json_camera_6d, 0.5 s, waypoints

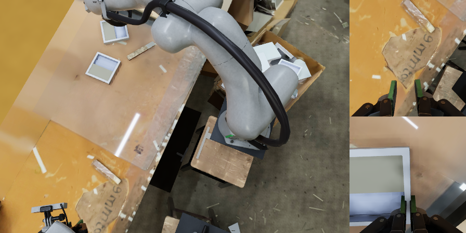R -277 -474 1130, 0 24 97, -23 -95 23, 9. L -307 336 716, -4 4 100, 98 -18 5, 32. Camera 1007, 0 -23 -97
{"right": {"position": [-0.277, -0.474, 1.130], "rotation": [-0.973, 0.223, -0.053, -0.229, -0.945, 0.233], "gripper": 0.009}, "left": {"position": [-0.307, 0.336, 0.716], "rotation": [-0.178, -0.983, 0.036, 0.983, -0.176, 0.047], "gripper": 0.032}}

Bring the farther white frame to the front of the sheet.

{"right": {"position": [-0.266, -0.462, 1.074], "rotation": [-0.973, 0.225, -0.050, -0.231, -0.945, 0.231], "gripper": 0.000}, "left": {"position": [-0.307, 0.336, 0.716], "rotation": [-0.176, -0.984, 0.034, 0.984, -0.175, 0.047], "gripper": 0.032}}
